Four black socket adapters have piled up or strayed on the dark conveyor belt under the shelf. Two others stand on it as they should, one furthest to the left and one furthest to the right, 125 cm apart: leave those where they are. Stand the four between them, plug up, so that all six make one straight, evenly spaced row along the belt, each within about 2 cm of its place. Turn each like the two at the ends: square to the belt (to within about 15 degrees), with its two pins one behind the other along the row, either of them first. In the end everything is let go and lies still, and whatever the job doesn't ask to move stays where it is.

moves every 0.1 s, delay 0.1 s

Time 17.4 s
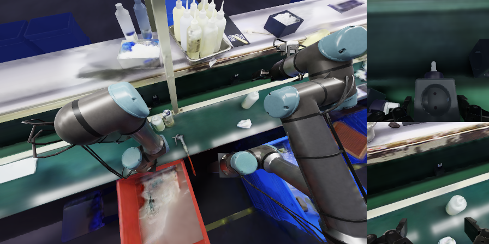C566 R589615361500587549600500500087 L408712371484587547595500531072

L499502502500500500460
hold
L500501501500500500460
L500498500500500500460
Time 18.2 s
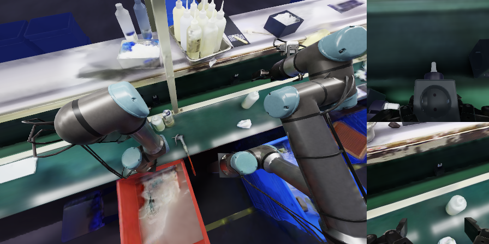C566 R589615361500587549600500500087 L408711371485587547595500531059

L503480498501507497490
L506481496501512494490
L510482494502516492490
L513483493504519491490
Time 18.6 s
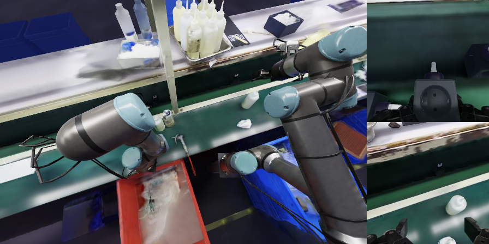C566 R589615361500587549600500500087 L408706370490587548597497525059

L514483493506520490490
L514482495508519491490
L513481497509518491490
L512479498510516492490
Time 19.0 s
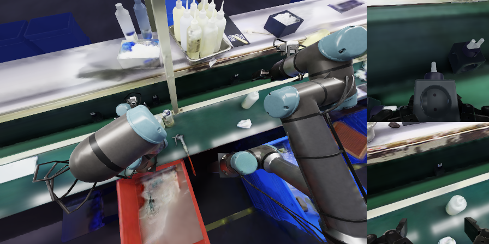C566 R589615361500587549600500500087 L412702368505585552599489508059

L509484499508512494490
L506488500506508496490
L503493500504504498490
L502496501503502499490
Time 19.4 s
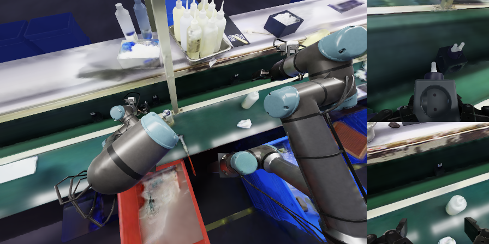C566 R589615361500587549600500500087 L414699368515581556599484498059

L501498501
hold
hold
hold
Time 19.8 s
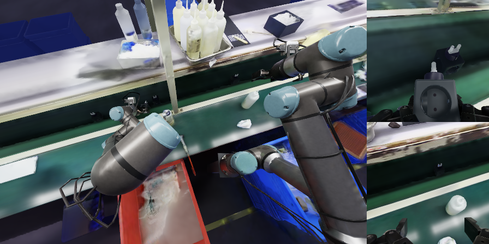C566 R589615361500587549600500500087 L414698368516580558599483497059

hold
hold
hold
hold
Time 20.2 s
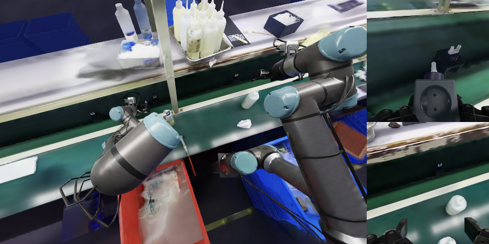C566 R589615361500587549600500500087 L414698368515580558599483497059

hold
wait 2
L508498506501505499490
L531494522504516494490
L563490542510531489490
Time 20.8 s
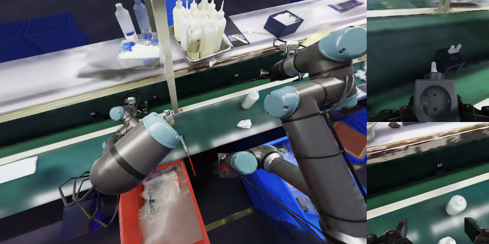C566 R589615361500587549600500500087 L415698369517580558598483495059

L595487557515544482490
L617488562519552478490
L597491549516542482490
L595494540516539481490
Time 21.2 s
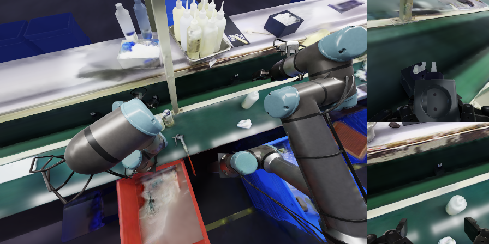C566 R589615361500587549600500500087 L437695383548569555587472459059

L576496528513529485490
L554498519509520489490
L534498511506513493490
L519499506503507496490
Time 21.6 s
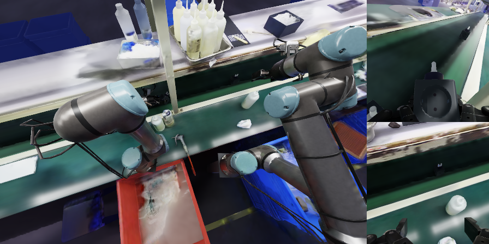C566 R589615361500587549600500500087 L454695389567557548572468438059

L509499503502503498490
L504499502
L502499501
hold
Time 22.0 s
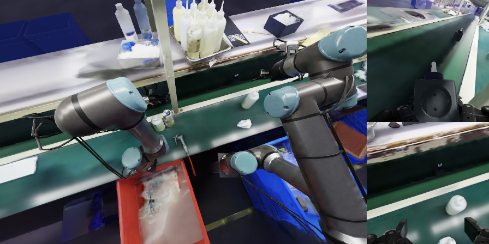C566 R589615361500587549600500500087 L456695390569555547569468435059

hold
hold
hold
hold
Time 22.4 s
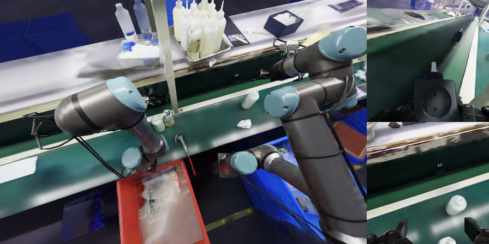C566 R589615361500587549600500500087 L456694390569555547569468435059

hold
L501504504500503504490
L502508508501505507490
L504512512502507511490
L504514513502508512490
L505514516502508513490
L505514517503508513490
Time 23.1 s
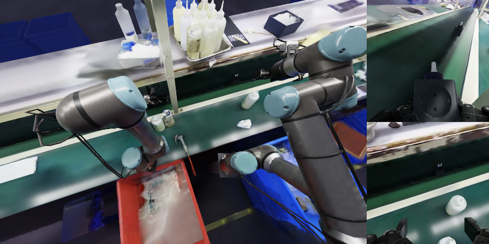C566 R589615361500587549600500500087 L457697393567560544568475431059

L506515518503508514490
L506513517503508513490
L506513518503508513490
L507512519503508513490
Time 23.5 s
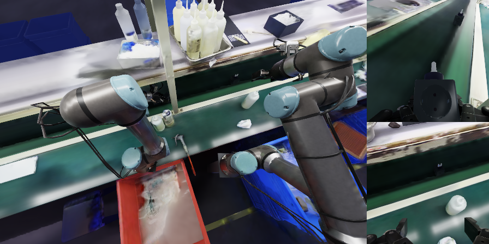C566 R589615361500587549600500500087 L458700397563566541566484426059

L507512520504508513490
L507511519504507512490
L507511518504507512490
L507512518503507512490
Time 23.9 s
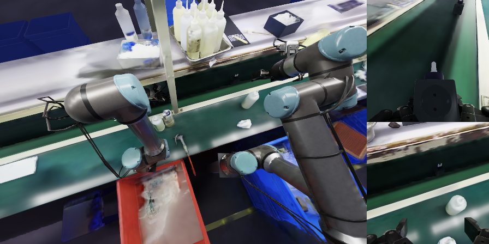C566 R589615361500587549600500500087 L460703401558572539562492422059

L506514515501506512490
L505517512499505513490
L503520508496503513490
L502522505494502513490
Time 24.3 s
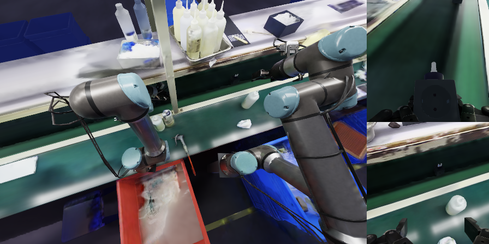C566 R589615361500587549600500500087 L461706405552577537559499419059

L501519502493501512490
L500516501494501510490
L500512500496500507522
L500508500497500505521
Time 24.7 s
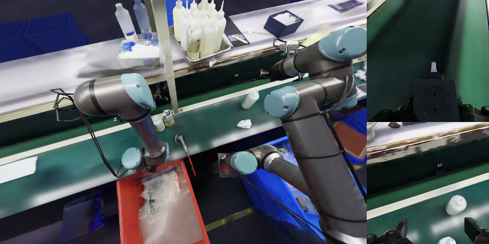C566 R589615361500587549600500500087 L461711405545583532558500419059

L500505500498500503522
L500503500499500501522
L497498498501500498518
L493493496503500496500
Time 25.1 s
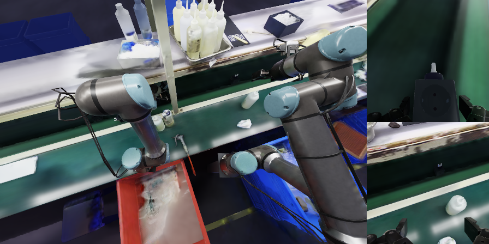C566 R589615361500587549600500500087 L461712405543585531559500419080

L490489493504500493500
L488485492506500492500
L487483491506501491500
L487483491506501492500
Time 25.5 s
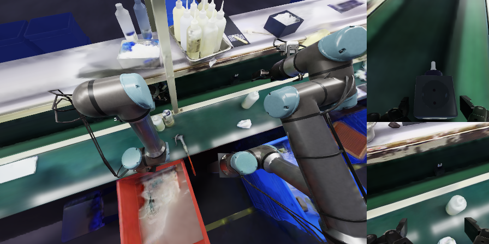C566 R589615361500587549600500500087 L459709404548581534559500419080

L487482491507501491500
L487482490507501491500
L487482490507501491500
L488483490506500491500
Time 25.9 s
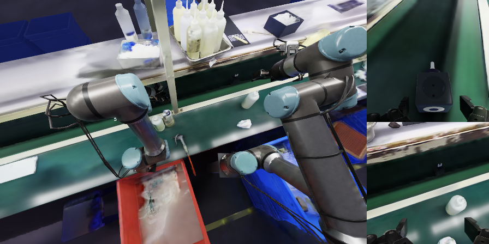C566 R589615361500587549600500500087 L456705401554575538558500419080

L492485487505503490500
L497487485505506488500
L502488483504509487500
L506489481505512485500
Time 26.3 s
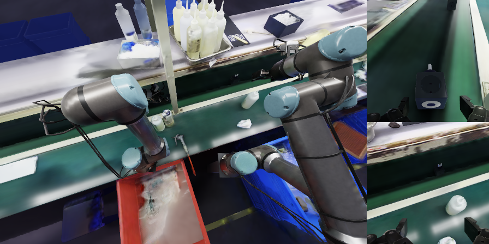C566 R589615361500587549600500500087 L454702398561569539555498417080

L509488482505512484500
L510486482506512483500
L509483485508510482500
L508481487509509482500
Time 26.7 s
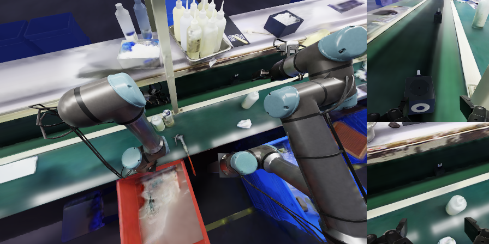C566 R589615361500587549600500500087 L457699394573558535546495411080

L505478490510506482500
L503476493511504482500
L500475496512501482500
L498475498512500483500
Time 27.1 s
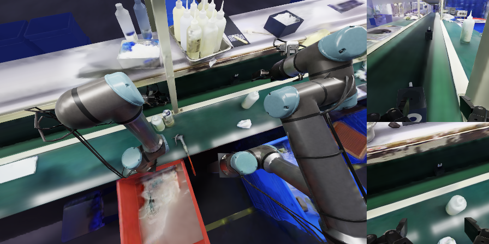C566 R589615361500587549600500500087 L458694391583543535541496409080

L495475501512498484500
L493475503512496486500
L491476505511494487500
L489477507511493488500
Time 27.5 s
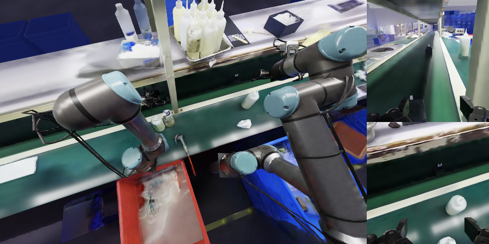C566 R589615361500587549600500500087 L457688391587529540542500409080

L491483505508494491500
L493488504506496494500
L496493502504498497500
L498496501
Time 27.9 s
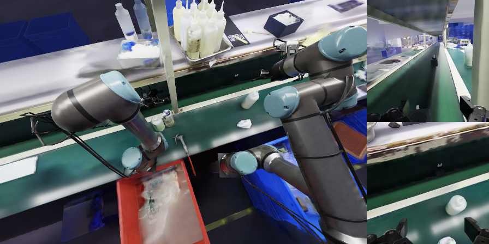C566 R589615361500587549600500500087 L455685392587520545546502411080

L499498501
L499498501
hold
hold
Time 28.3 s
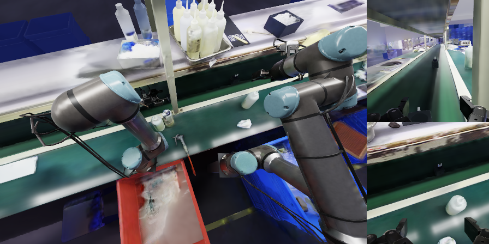C566 R589615361500587549600500500087 L455684392587519546546503411080

hold
hold
L493504502499500501500
L472511506498499503500
L440522510495499506500
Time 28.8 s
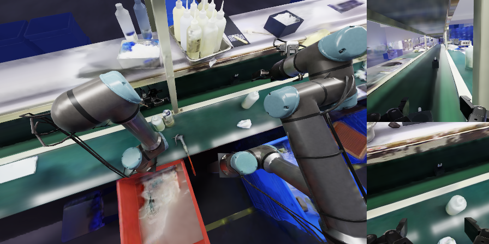C566 R589615361500587549600500500087 L454684393587519546546504411080

L403533509493500509500
L367540501491502511500
L387533497493502509500
L367532481493504508500
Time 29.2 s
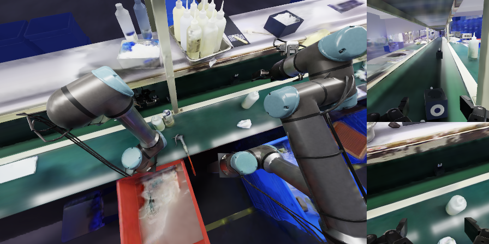C566 R589615361500587549600500500087 L430692395585529545546502411080

L402522480495503505500
L381520462495505503500
L366516440496508500500
L390512447497507499500
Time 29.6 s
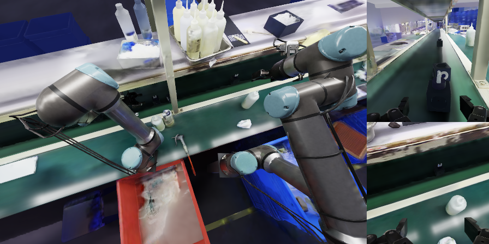C566 R589615361500587549600500500087 L402697389585534541543500410080

L381506427498508497500
L415502442499506497500
L409497427501507495500
L411493418503508494500
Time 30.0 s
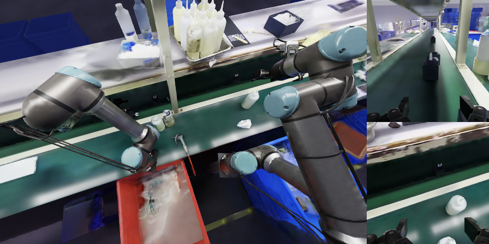C566 R589615361500587549600500500087 L376699374587533535538498407080

L416491415504508493500
L432491426504506493500
L454493447503504495500
L473496467502503496500
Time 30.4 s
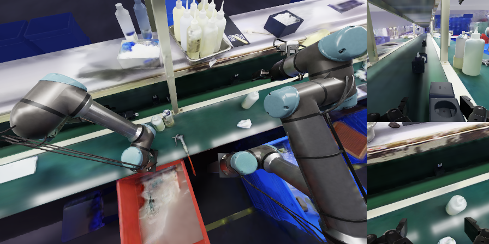C566 R589615361500587549600500500087 L358696355591528531532499405080

L487498482501502498500
L494500491
L498501496
L499501498
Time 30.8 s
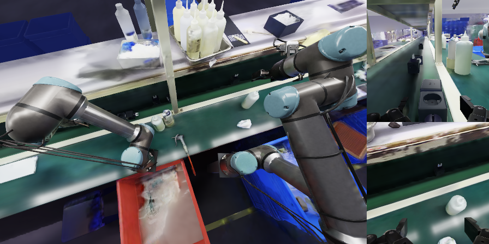C566 R589615361500587549600500500087 L354696351592526530531500405080

hold
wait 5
L503504503500500501500
L506508505499500503500
L510513506499500506500
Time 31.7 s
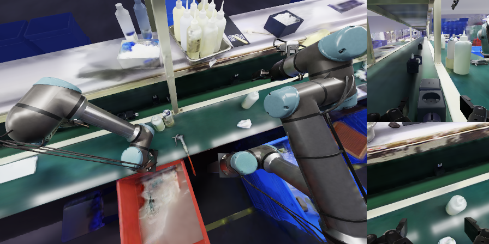C566 R589615361500587549600500500087 L354696350592526529531500405080

L512516507498500508500
L513517506497500510500
L512515506497500509500
L513516505497500510500
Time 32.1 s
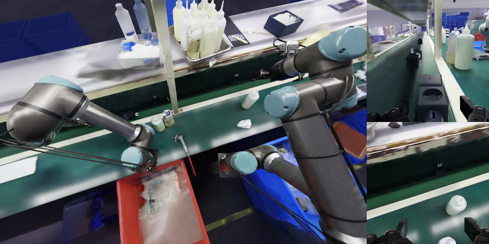C566 R589615361500587549600500500087 L357701352590533529530500405080

L513516505497500511500
L514517505497500512500
L512515504497500511500
L512515504497500511500
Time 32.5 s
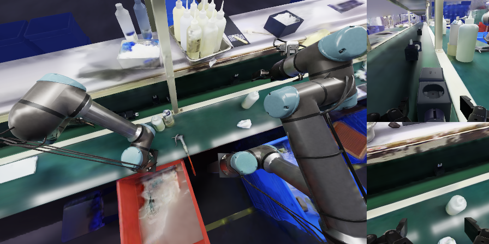C566 R589615361500587549600500500087 L360705353587541528530500405080

L512515504497500511500
L512515503497500511500
L512514503497500510500
L510512503497500509500
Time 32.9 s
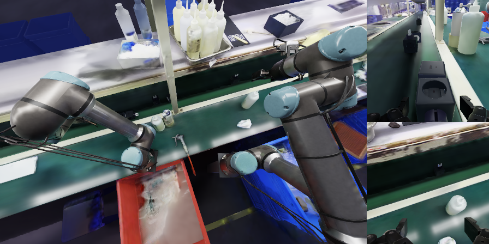C566 R589615361500587549600500500087 L363708354583550527531500405080

L508509502498500506500
L506507502499500504500
L504505501499500502460
L503503501500500501460
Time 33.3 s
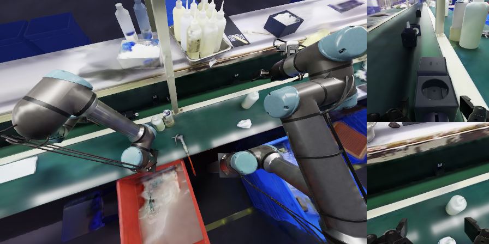C566 R589615361500587549600500500087 L365711355580554526531500405080

L502501501500500501460
hold
L500499500500500500460
L500499500500500500460
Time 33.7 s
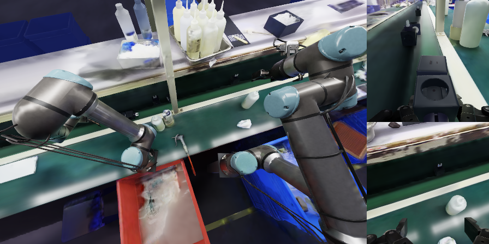C566 R589615361500587549600500500087 L365711355580554526531500405059

L498493501501500497460
L495488501502500493460
L493482502503500490490
L493484501503500490490
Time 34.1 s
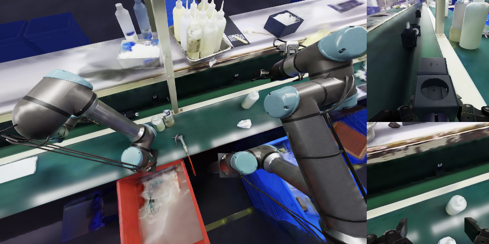C566 R589615361500587549600500500087 L365709355582552526530500405059

L492483502503500489490
L492483502503500489490
L494487501503500492490
L495491501502500494490
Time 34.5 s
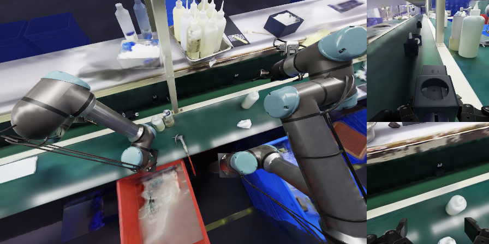C566 R589615361500587549600500500087 L363705355586543527530500405059

L497495500501500497490
L498498500
hold
hold
